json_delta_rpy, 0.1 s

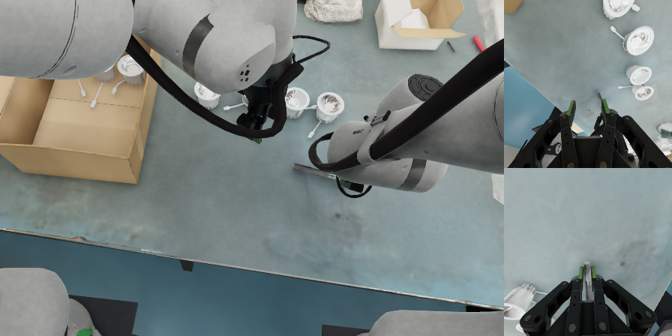R 392 -241 25, -1 9 -100, -99 13 2, 15. L 413 -38 166, -6 -11 -99, 89 -45 0, 54. Camera 0 0 850, 42 -3 -91, 10 -99 8

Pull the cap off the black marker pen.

{"right": {"position": {"x": -0.5, "y": 0.0, "z": -0.1}, "grip": 0.00}, "left": {"position": {"x": 1.6, "y": -9.4, "z": -10.7}, "rotation": {"roll": -1.0, "pitch": 0.3, "yaw": 2.3}, "grip": 0.54}}
